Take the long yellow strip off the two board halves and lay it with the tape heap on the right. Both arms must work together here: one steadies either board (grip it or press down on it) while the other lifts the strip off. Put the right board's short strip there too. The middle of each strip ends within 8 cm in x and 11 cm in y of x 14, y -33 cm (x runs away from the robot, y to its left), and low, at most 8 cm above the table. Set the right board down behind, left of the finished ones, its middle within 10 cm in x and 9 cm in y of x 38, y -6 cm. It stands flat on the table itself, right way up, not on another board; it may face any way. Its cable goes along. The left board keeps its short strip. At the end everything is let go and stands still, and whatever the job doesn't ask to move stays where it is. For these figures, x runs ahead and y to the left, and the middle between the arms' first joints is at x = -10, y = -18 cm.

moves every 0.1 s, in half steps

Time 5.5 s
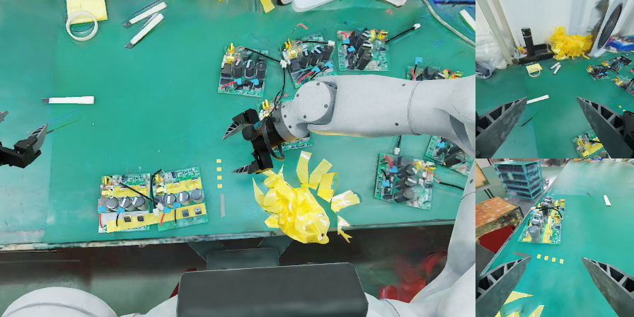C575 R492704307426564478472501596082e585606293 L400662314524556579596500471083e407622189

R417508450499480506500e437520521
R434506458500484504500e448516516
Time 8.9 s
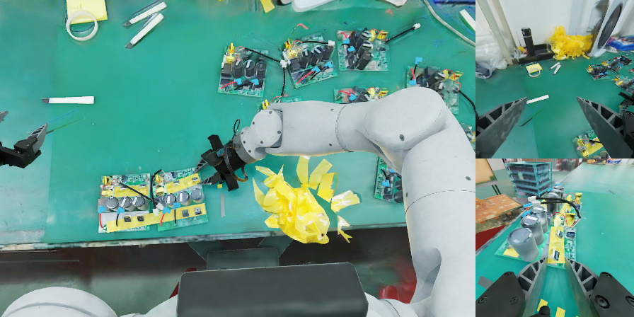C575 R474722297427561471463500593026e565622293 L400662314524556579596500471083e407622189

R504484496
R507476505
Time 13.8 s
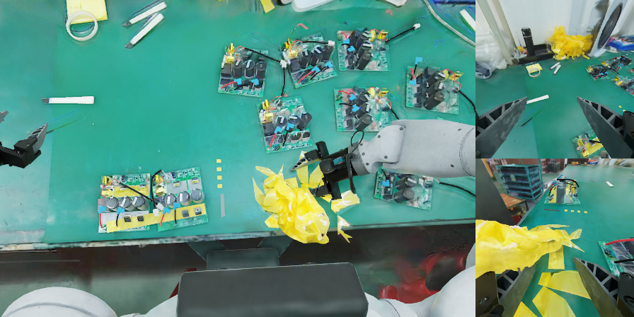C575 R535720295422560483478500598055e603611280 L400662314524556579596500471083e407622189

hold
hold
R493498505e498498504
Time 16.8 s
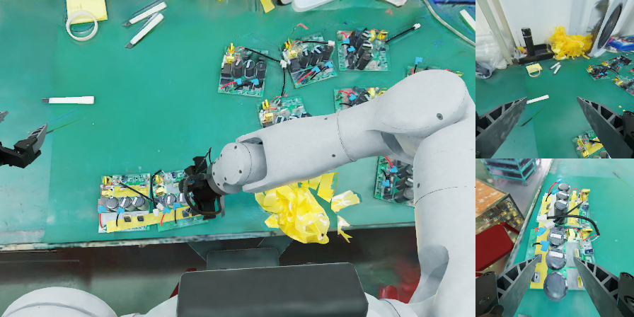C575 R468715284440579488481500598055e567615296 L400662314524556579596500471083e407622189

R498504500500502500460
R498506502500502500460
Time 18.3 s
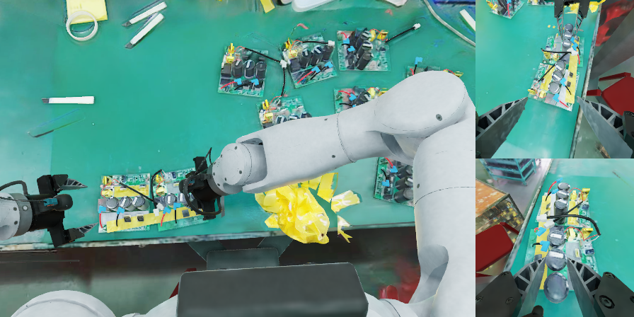C575 R468715284440579488481500598030e567616296 L420701274542589519530506405083e395603196

L513542407477538507500e486478520
L502516464492514503500e495490509
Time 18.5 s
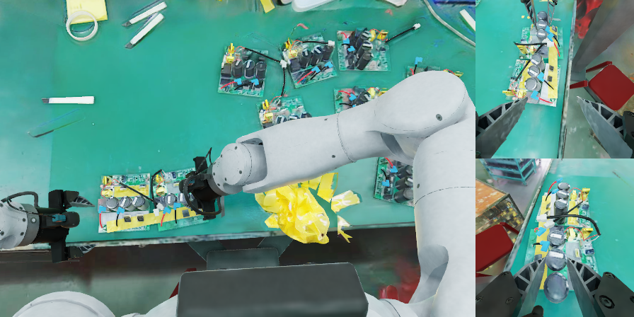C575 R468715284440579488481500598030e567616296 L421704267541591509520501402083e394601197

L501504488
hold
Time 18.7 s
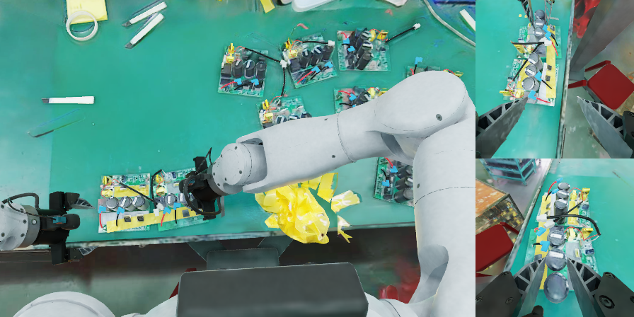C575 R468715284440579488481500598030e567616296 L421704266541591508519500402083e394601197

hold
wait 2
L504510498500500500460
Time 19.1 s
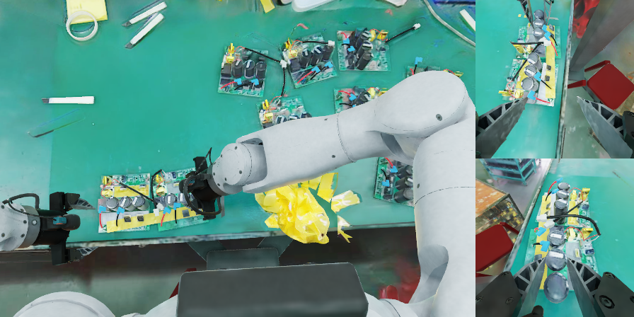C575 R468715284440579488481500598030e567616296 L421705266541591508519500402076e394601198

L510520499500500498460
L506528503500500500469
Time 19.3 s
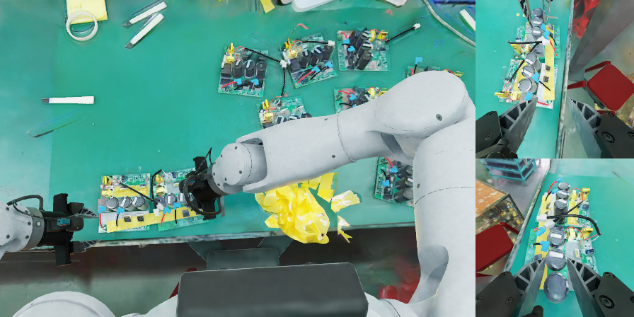C575 R468715284440579488481500598030e567616296 L422707266542591508519500402045e393601199

L501530506500500500488
L503538510
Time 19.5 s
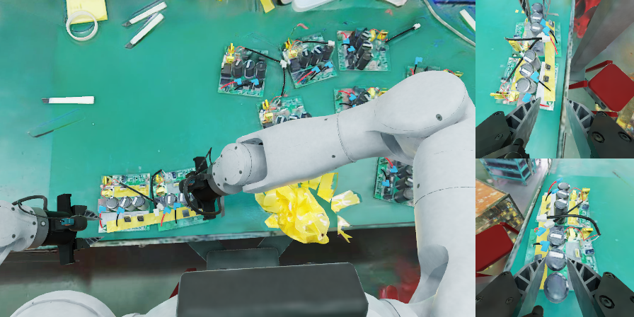C575 R468715284440579488481500598030e567616296 L423710266542590508519500402038e392601202

L505544513e487510545
L507544511e491514541
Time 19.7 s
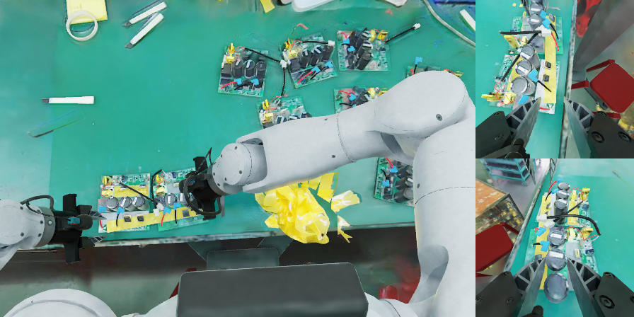C575 R468715284440579488481500598030e567616296 L423715267542590508519500402038e391602206

L509540513
L505528511
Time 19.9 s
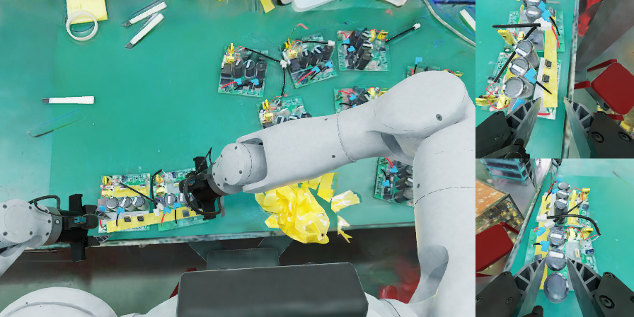C575 R468715284440579488481500598030e567616296 L424719268542590508519500402038e391605209

L503520508
L501514506
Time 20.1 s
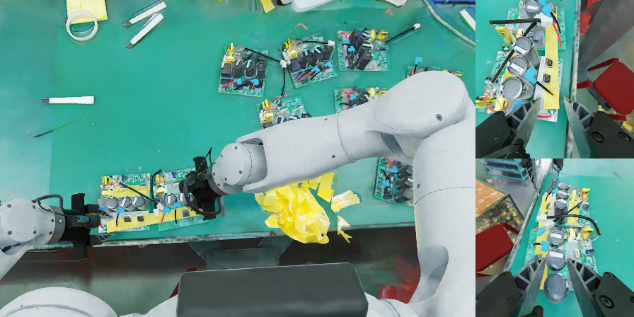C575 R468715284440579488481500598030e567616296 L425721268542591508519500402038e391606209

L502512502
L500508504
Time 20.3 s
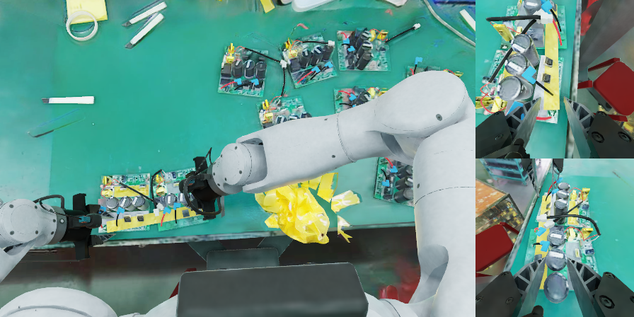C575 R468715284440579488481500598030e567616296 L425722268542590508519500402038e391608209

L500504502
L498502502500500500483
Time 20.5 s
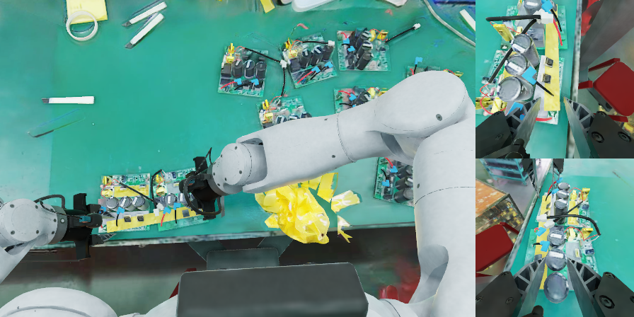C575 R468715284440579488481500598030e567616296 L425722269542590508519500402034e391608209

L498502500500500500483
L498502500500500502491
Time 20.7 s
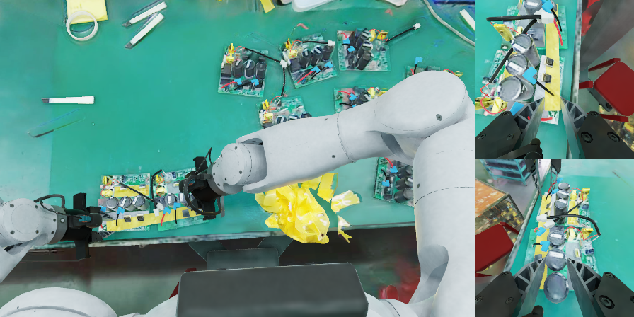C575 R468715284440579488481500598030e567616296 L425722269542590508518500402026e391608209

L498502500500500502495
L498502500500500500495
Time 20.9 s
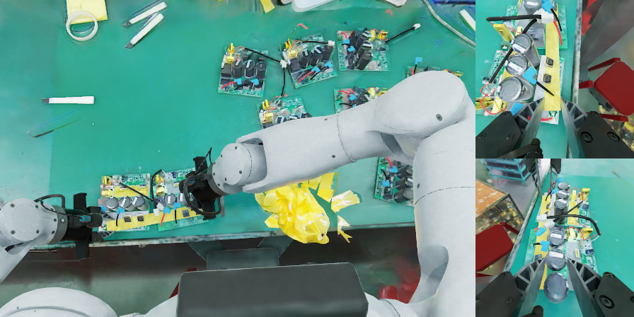C575 R468715284440579488481500598030e567616296 L425722269542590508518500402026e391608209

L498502500500500500495
L498490496500500500505
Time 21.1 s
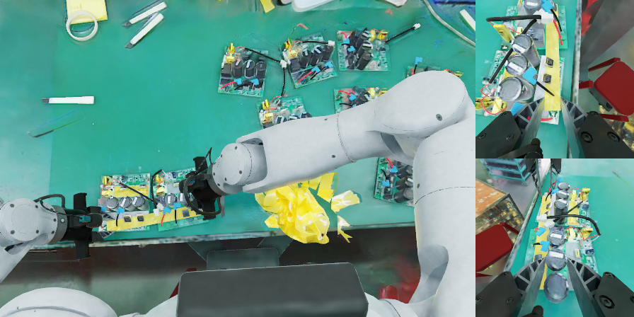C575 R468715284440579488481500598030e567616296 L425722269542590508518500402026e391608209

L499478492
L502470482498504502500
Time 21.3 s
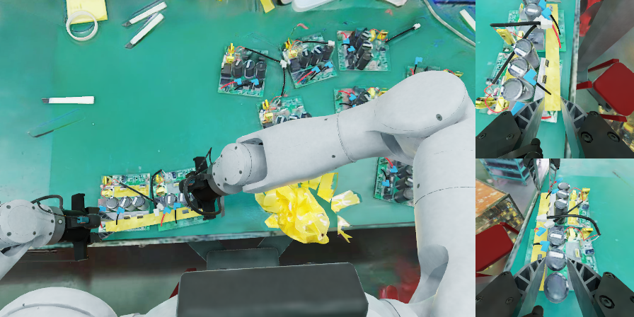C575 R468715284440579488481500598030e567616296 L425719268542590508518500402026e390604209

L503470472498508502500
L503468470500510500500
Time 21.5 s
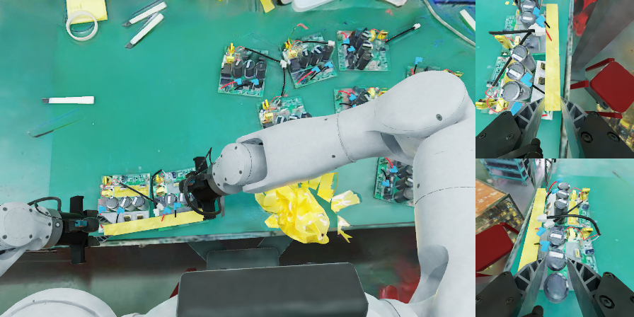C575 R468715284440579488481500598030e567616296 L425716265542591506515500401026e390600209

L503464474500512500500
L501452492500516500500
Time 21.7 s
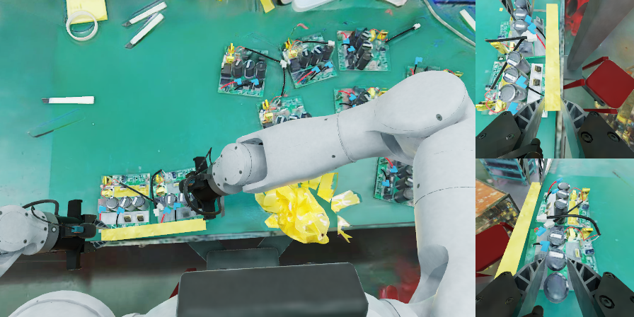C575 R468715284440579488481500598030e567616296 L425712263542591503509499400026e390599205

L499440512500520500500
L497424522502520500500
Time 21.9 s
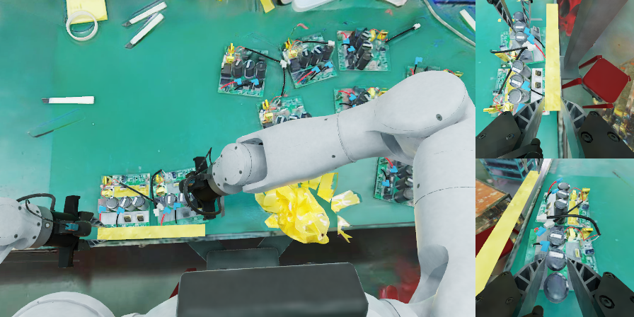C575 R468715284440579488481500598030e567616296 L425705263542591500502499400026e391599203

L498412520502518500500e517518460
L498446514502508500500e514518469
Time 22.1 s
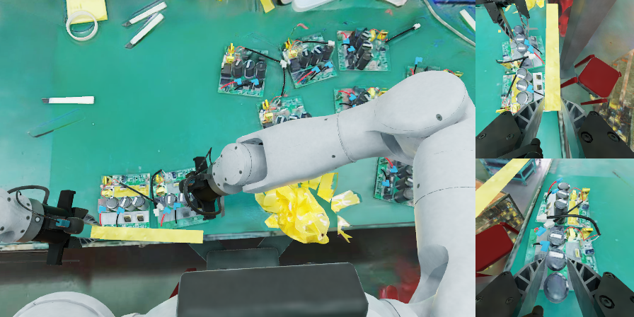C575 R468715284440579488481500598030e567616296 L425698264542591496496498400026e392600200

L500482518506500499500
L500498504
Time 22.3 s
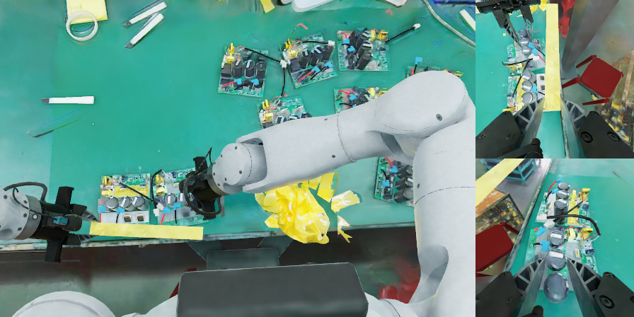C575 R468715284440579488481500598030e567616296 L425697265542591498496499400026e393601199

hold
L500498504
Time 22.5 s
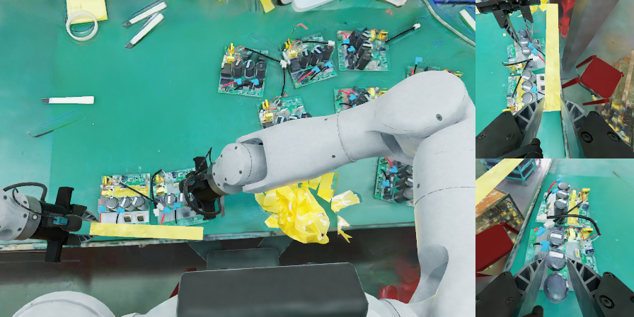C575 R468715284440579488481500598030e567615296 L425696265542591498496500400026e393601199

L500498504
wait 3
R503480545500504500490e507482507
R510434624500510500490e518446516
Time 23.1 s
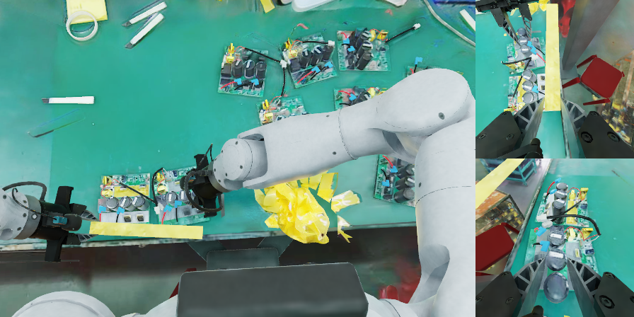C575 R469713289440579487482503598030e568613297 L425696265542591498496500400026e393601199

R510412654504512502490e522436517
R502442601508508503490e513460510
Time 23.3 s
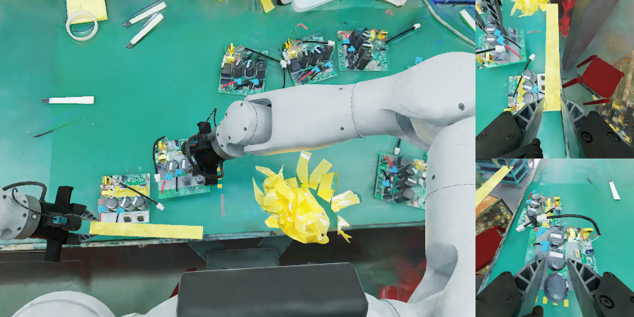C575 R470705304439579492487500599030e570607298 L425696265542591498496500400026e393601199

R499482524
R498498496
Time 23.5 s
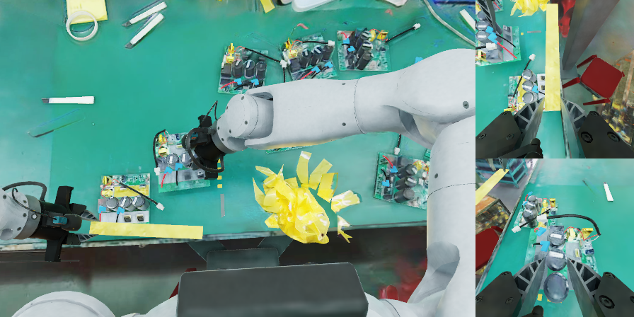C575 R470704305439579492487500599030e570606298 L425696265542591498496500400026e393601199

hold
hold
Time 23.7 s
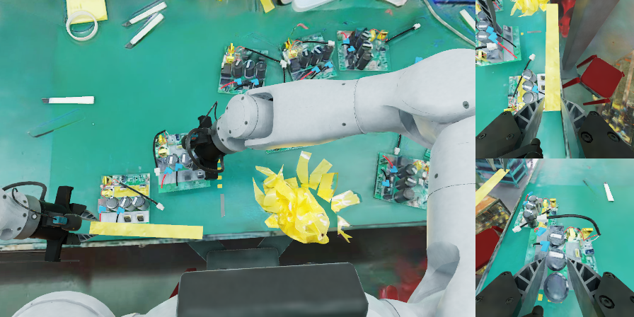C575 R470704305439579492487500599030e570606298 L425696265542591498496500400026e393601199

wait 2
R497502506e496502502
R496510520e488506501
